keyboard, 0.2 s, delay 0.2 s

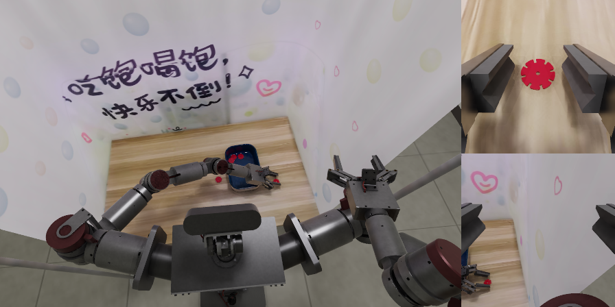R 325 602 316, 16 42 89, 98 -17 -10, 82. L 210 1142 476, 75 65 11, 14 0 -99, 40. Camera 1171, -1 88 48, 100 1 0

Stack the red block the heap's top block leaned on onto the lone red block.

L> a5 r28 w1 j1 z2
